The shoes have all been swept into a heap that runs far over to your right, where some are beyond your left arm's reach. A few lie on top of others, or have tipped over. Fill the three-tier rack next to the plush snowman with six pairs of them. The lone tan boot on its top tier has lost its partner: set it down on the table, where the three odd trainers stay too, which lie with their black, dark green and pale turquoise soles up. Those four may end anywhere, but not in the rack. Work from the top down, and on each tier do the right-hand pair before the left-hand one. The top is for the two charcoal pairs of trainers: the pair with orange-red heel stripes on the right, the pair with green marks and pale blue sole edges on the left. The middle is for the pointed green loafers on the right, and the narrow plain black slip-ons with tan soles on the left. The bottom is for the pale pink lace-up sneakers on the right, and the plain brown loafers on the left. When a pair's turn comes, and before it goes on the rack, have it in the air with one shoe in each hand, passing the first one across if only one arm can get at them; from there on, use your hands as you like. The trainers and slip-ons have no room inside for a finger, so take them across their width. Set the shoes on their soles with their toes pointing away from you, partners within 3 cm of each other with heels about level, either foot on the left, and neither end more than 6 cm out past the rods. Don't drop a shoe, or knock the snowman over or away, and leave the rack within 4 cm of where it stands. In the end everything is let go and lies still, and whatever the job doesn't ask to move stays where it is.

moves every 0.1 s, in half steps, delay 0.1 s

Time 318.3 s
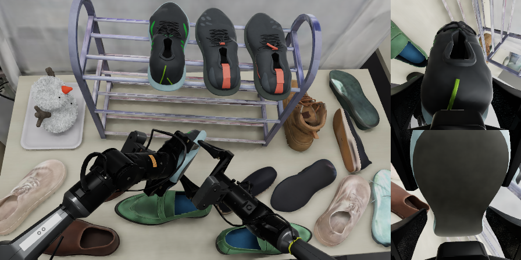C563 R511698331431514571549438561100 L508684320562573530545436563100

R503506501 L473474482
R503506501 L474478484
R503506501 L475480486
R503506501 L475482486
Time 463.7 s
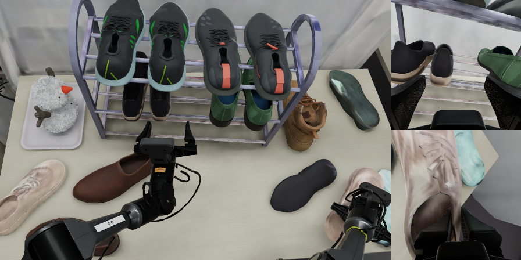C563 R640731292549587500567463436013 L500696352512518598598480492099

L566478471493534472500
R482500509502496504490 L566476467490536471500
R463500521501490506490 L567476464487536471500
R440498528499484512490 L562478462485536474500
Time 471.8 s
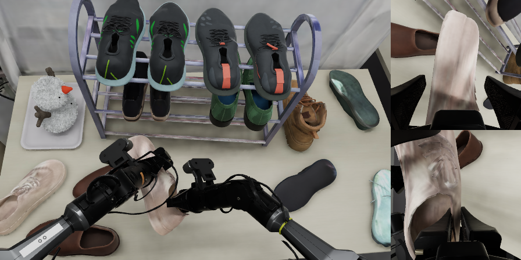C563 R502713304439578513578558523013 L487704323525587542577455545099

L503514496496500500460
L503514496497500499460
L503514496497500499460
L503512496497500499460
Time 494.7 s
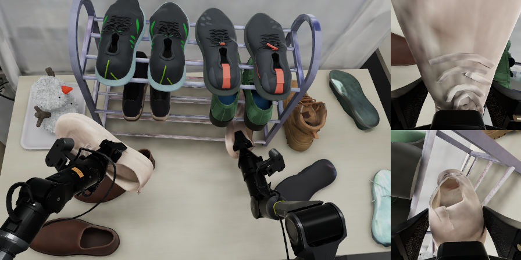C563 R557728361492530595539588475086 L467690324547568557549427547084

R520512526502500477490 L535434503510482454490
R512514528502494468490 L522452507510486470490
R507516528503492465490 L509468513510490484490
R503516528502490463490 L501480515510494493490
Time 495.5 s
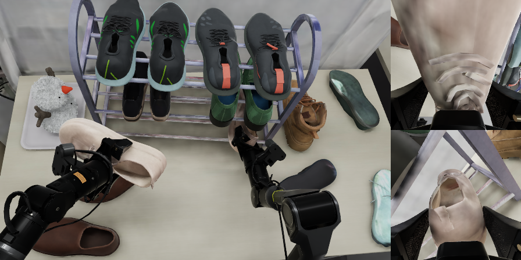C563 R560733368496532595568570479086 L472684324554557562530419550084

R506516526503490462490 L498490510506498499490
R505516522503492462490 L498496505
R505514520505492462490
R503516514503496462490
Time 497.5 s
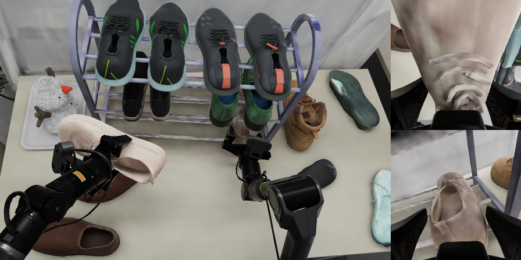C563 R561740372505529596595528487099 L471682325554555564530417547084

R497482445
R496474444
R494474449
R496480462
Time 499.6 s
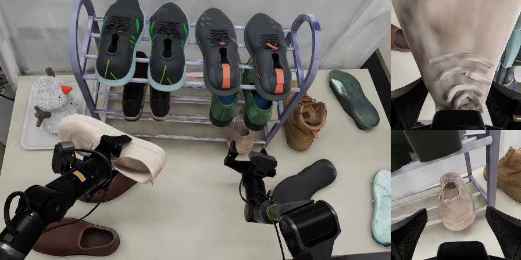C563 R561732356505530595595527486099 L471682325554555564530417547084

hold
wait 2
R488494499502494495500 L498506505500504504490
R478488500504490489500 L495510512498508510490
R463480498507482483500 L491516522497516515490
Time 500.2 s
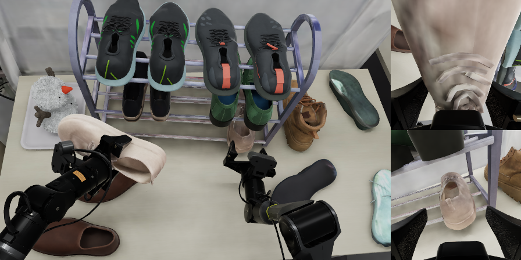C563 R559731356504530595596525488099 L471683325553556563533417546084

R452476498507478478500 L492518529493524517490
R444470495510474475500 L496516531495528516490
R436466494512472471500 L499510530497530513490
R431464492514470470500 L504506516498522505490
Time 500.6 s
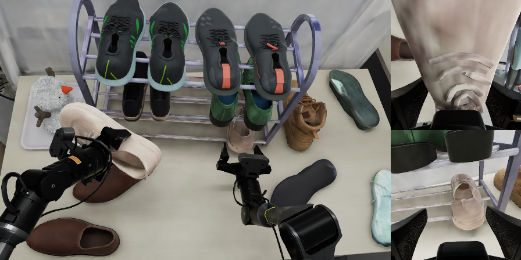C563 R551728354495526596599512502099 L468685331555563555546422542084

R427462492516468470500 L507502505498514501490
R423458490518468469500 L508500498496506497490
R422454488520468468500 L507500496
R423452485522468469500 L504500496
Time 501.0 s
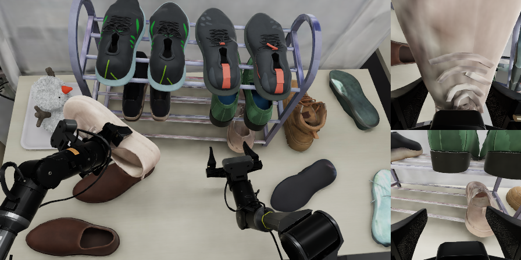C563 R540723351482521596598493520099 L469686333556564553550423540084

R424454483523468470500 L504500496
R425454480523470470500 L505500497
R427452479524472472500 L504500498
R427450476526472471500
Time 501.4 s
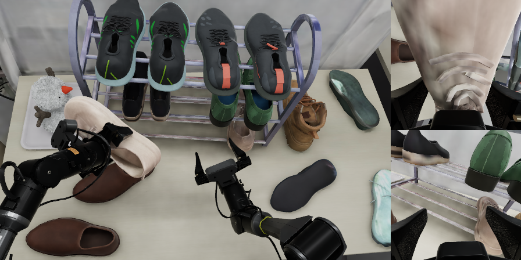C563 R528717347468515594590473535099 L469686332558564552549423541084

R427452472526472471500
R427452467528472472500
R427450463528470472500
R428448460531472473500
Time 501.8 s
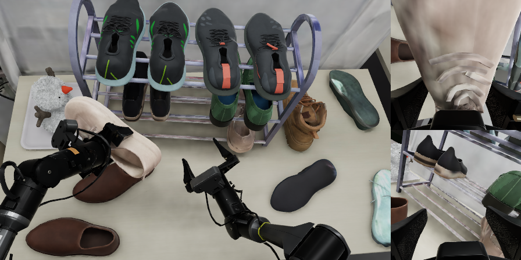C563 R517711342455509589577453543099 L469686332558564551549423541084

R430446459532472475500
R432446454534474474500
R434446453535474476500
R436446449535474476500
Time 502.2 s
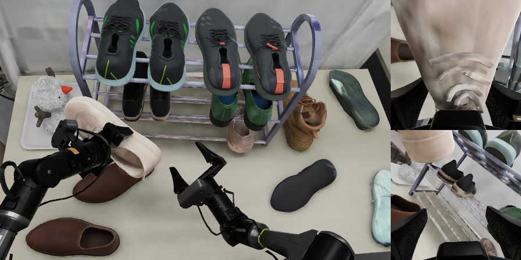C563 R506704334443502582560434544099 L469686332558564551549423541084

R441446449536476477500
R457460464526482485500
R463462467523486488500
R466464468522486491500
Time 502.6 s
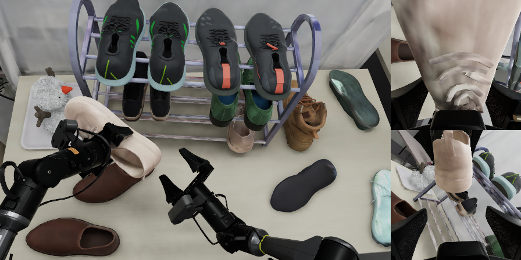C563 R499698327434498575547421539099 L469686332558564551549423541084

R466464468521486492500
R472468476517490494500
R476470479516490496500
R479474481514492497500
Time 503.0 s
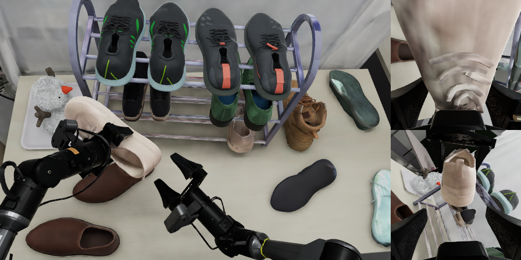C563 R495695322429495570539415534099 L469686332558564551549423541084

R483474484511494499500
R484474486511494499500
R485474488510494502500
R485476488509494500500
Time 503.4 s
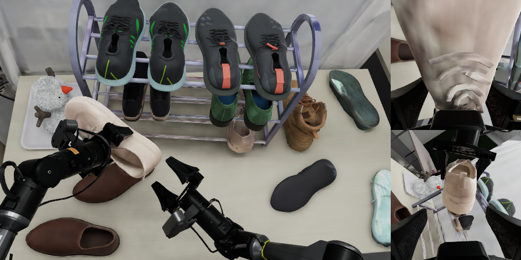C563 R494693320426493567536412530099 L469686332558564551549423541084

R484476486509494500500
R487478491507496501500
R489482496505496502500
R493486499
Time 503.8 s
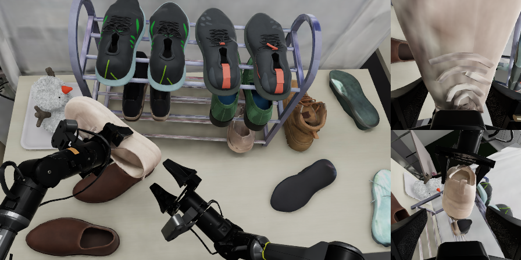C563 R492692318425492566534410528099 L469686332558564551549423541084

R493486499
R493486499
R494486501
R496488500
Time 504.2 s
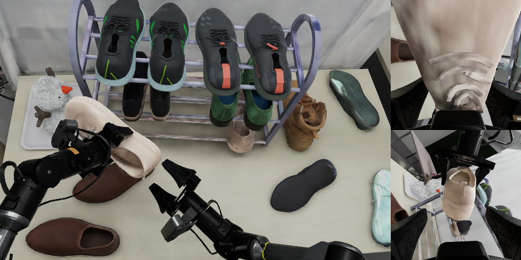C563 R492691318424491565534410527099 L469686332558564551549423541084

R497492499
hold
hold
hold
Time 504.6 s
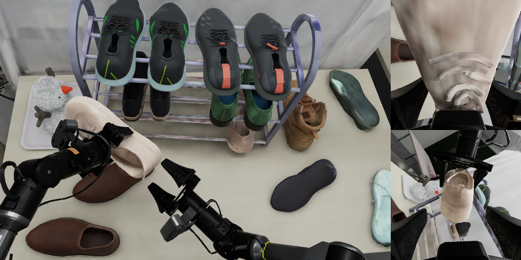C563 R491690317424491564535410528099 L469686332558564551549423541084

hold
R487498509497502504500
R471494519496504504500
R462496531495506503500
R462502535496504500500
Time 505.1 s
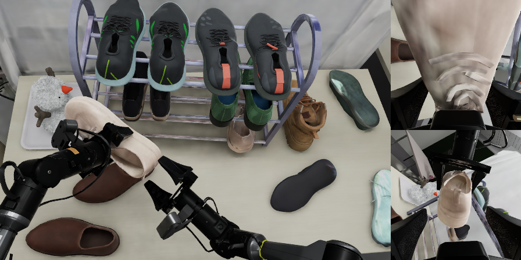C563 R488688320425488565538412528099 L469686332558564551549423541084

R472510525
R476512523
R479510524
R479508524
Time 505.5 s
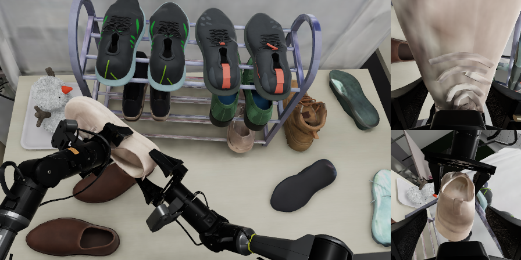C563 R483688323425489566538412529099 L469686332558564551549423541084

R483508520
R487510518
R487510518
R487510518
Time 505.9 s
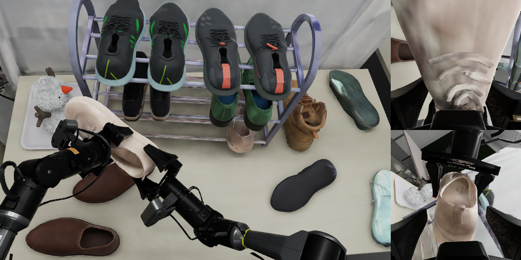C563 R480687326425489566538412529099 L469686332558564551549423541084

R487510518
R490510516
R495510512
R498512510
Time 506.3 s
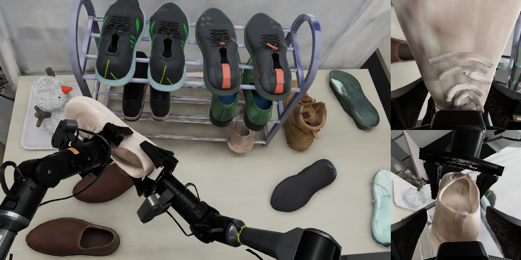C563 R478687327425489566538412529099 L469686332558564551549423541084

R499512507
R501512506
R501510506499502498460
R501510506499502498460
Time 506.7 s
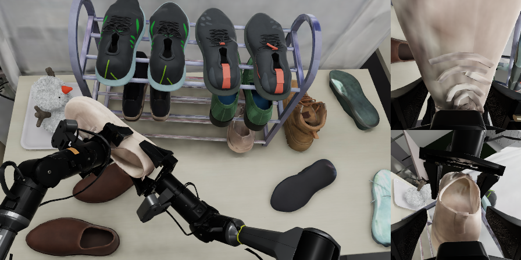C563 R478687328425490566537412529085 L469686332558564551549423541084

R500508504499502498460
R502506504499502498460
R502506504499502498460
R502506504499502498460
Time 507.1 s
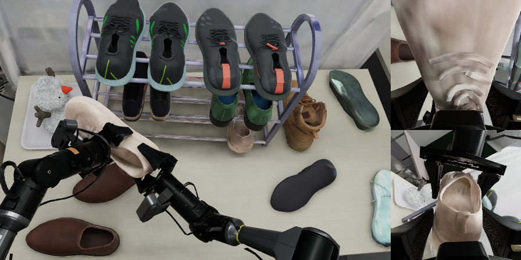C563 R478688328425490566537412529076 L469686332558564551549423541084

R501506502
R501504502
R501504502
R501504502
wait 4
L500498500500500500517
L500500500500500500517
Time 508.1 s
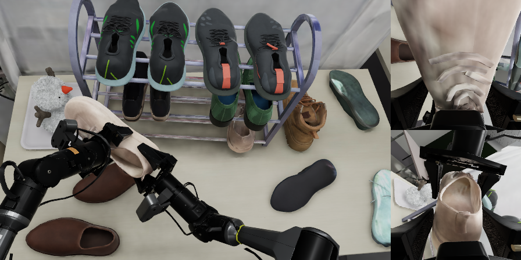C563 R478688328425490566537412529076 L469686332558564551549423541086

L500500500500500500513
R500486496 L499504498
R497476490506496508490 L499504498
R497474490506496508490 L499504498
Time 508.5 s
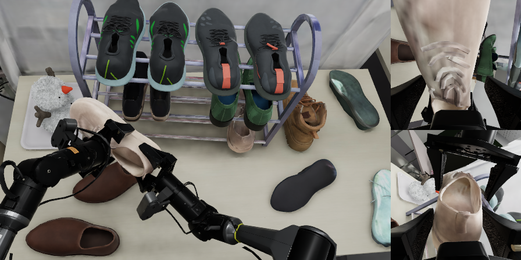C563 R478692330427495568534411531076 L469685333558563552549423540100

R498476492505496506490
R499478494504498507490 L488492486
R499480494504498507490 L478482475
R499482494503498505490 L468468463
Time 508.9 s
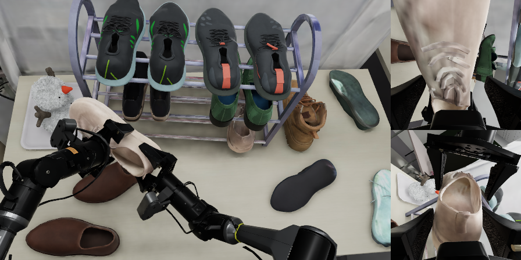C563 R478691329426494567535411530076 L468683331558562553548422539100

R501484497 L461464455
R511504495499502503490 L459464451
R521524492495504498490 L461470450493502504500
R533548486491506496490 L475490463493502504500
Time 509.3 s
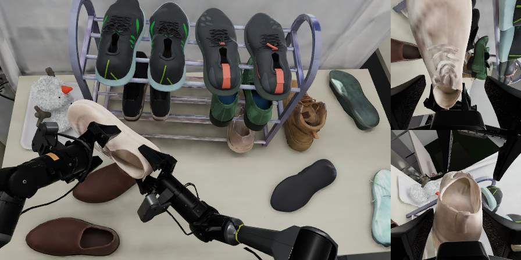C563 R479693327425495566534411531076 L461674325558561554547421538100

R541562484486508494490 L489504479493502504500
R540554486487508496490 L495514489493502504500
R544552489488510495490 L496516493493502504500
R548550489488510495490 L497516495493502504500
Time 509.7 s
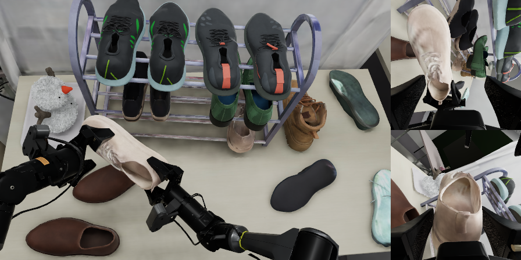C563 R485704323427505568529412537076 L460672323558561554547421538100

R550548488488510495490 L497516495493502504500
R558550491488514495490 L498514496495502503500
R564550494488516495490 L499510498
R557540498491516496490 L500508500
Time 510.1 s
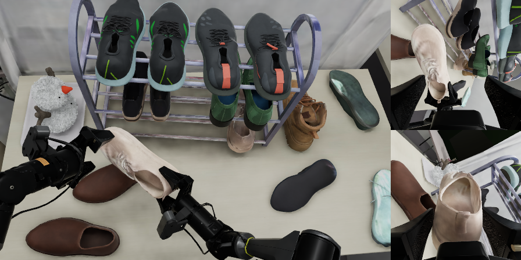C563 R494714320431514571526413542076 L460673322558562553549422539100

R561530505492518497490 L500506500
R558520509494520501490 L500506500
R555516510495520503490 L500506500
R544512511496516502490 L500504500
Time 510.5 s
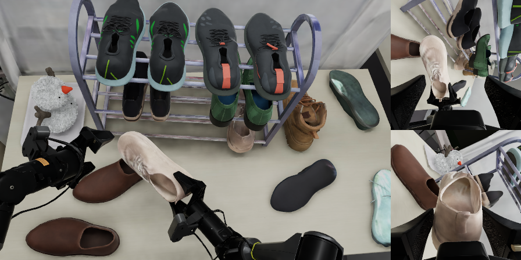C563 R504719320437518576527414543076 L460673322558563552549422539100

R539508510497514504490 L501504502
R534504510499512503490
R532502511499512503490
R529502512499512503490
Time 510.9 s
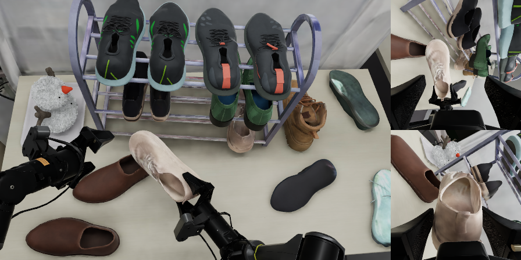C563 R508721320441519578530415543076 L460674322558563552549422539100

R526502511499512503490
R526502511499512503490
R528504511498512501490
R525504510500510500490
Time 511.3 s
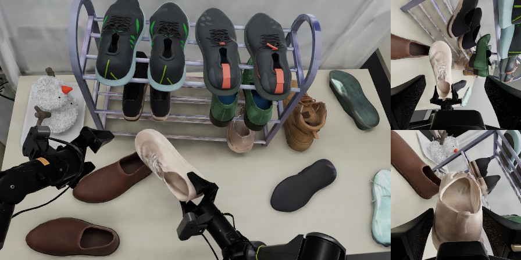C563 R511721321444519580532416543076 L460674322558563552549422540100

R520502508500508500490
R513500509501506502490
R511500508
R511500508
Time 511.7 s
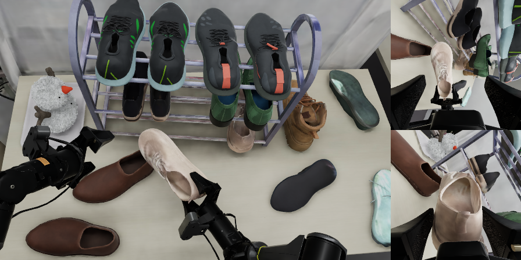C563 R512721321445519581533416543076 L460674322558563552549422540100

R510500506
R510502506
R507502505
R507502505
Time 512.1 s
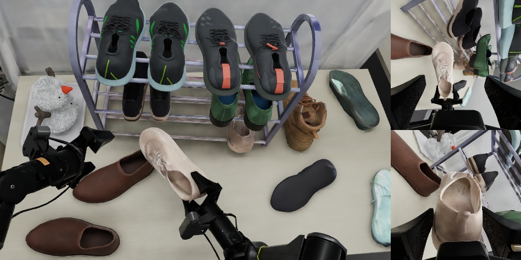C563 R513721321446519582534416542076 L460674322558563552549422540100

R504502504
R503504501
hold
hold
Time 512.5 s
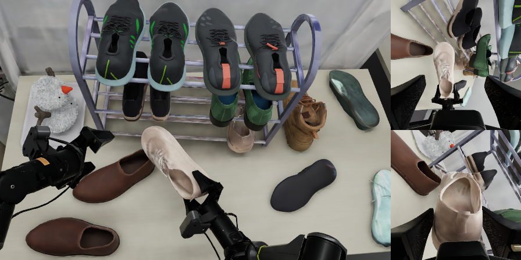C563 R514721322447518582534416541076 L460674322558563552549422540100

hold
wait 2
R507506510498506496490
R516512519497512495490
R531520529495520494490
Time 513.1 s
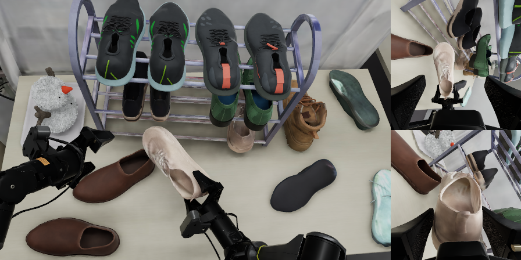C563 R515722323449520584534416541076 L460674322558563552549422540100

R537526537495526494490
R531526547495530494490
R521524554497530495490
R487514558501524497490
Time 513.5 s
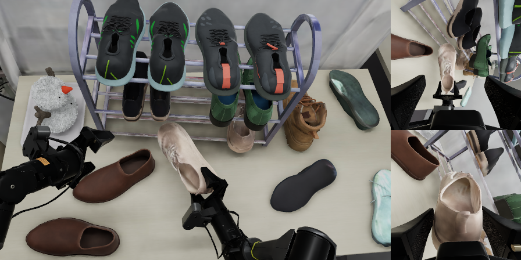C563 R522728329463525590537416539076 L460674322558563552549422540100

R456508560504518503490
R457500544505510502490
R447498538506504504490
R438498538506502504490
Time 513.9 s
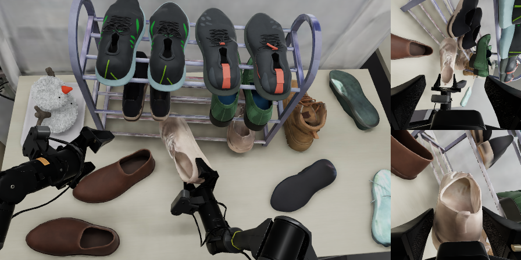C563 R516730337470524592540415535076 L460674322558563552549422540100

R445496532506500504490
R441496539506502504490
R439498547507504505490
R448496540506502504490
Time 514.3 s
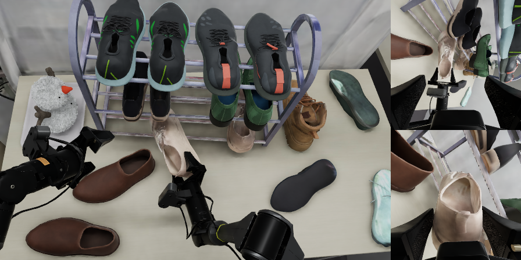C563 R506731343471521593542415532076 L460674322558563552549422540100

R464498549506508504490
R474500560506516504490
R493500571505524502490
R514496571505528502490
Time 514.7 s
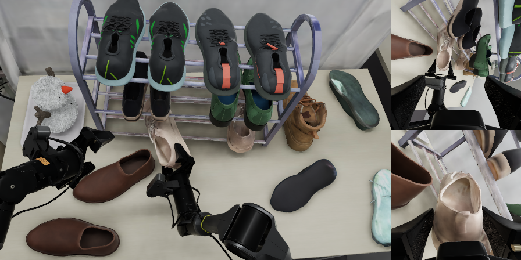C563 R501733351478518596546415527076 L460674322558563552549422540100

R533492566504528498490
R542490561502528499490
R548486554500528496490
R549486549500526496490
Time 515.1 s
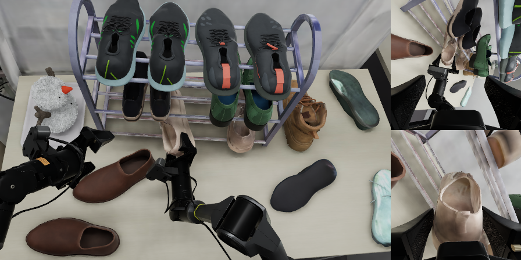C563 R508734361494518598548414518076 L460674322558563552549422540100

R554486544498526492490
R557486543498526492490
R559486537497526490490
R558484535495524491490
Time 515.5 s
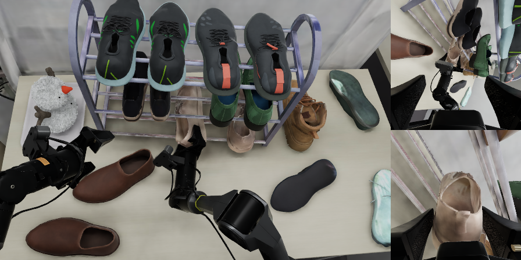C563 R519733367511519598546412512076 L460674322558563552549422540100

R550486528496522496490
R539488525496518497490
R520494517500512509490
R503498514503508519490
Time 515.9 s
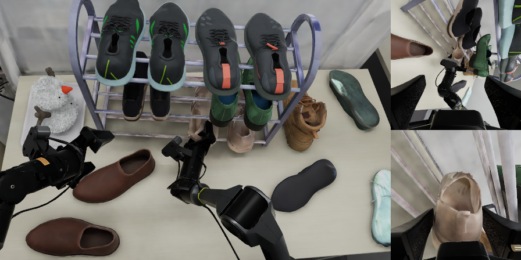C563 R528733371524522595546412508076 L460674322558563552549422540100

R489504510506506530490
R484508508509504536490
R482508509510504538490
R479508508510504538490
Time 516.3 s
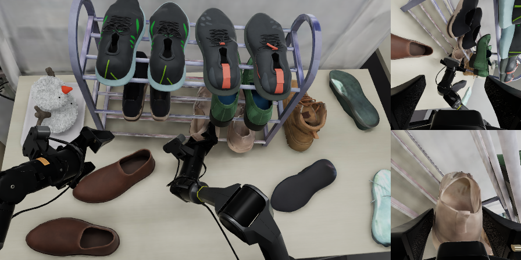C563 R528736371526522594560420502076 L460674322558563552549422540100

R479508508508502538490
R480508505509500540490
R482510505509500540490
R482512505508498538490
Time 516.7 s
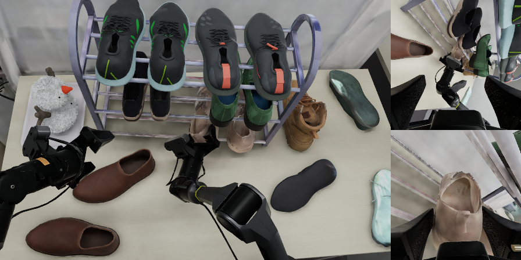C563 R527738371526522594575435494076 L460674322558563552549422540100

R484514504507496537490
R488516504506496538490
R493516504503494537490
R500516504501494538490
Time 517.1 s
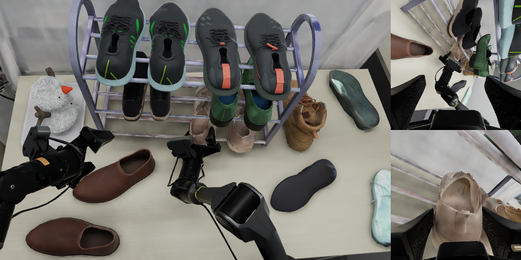C563 R526740372523522595587452490076 L460674322558563552549422540100

R502516504500494536490
R502512504499494534490
R499512503497494530490
R499512503497492524490
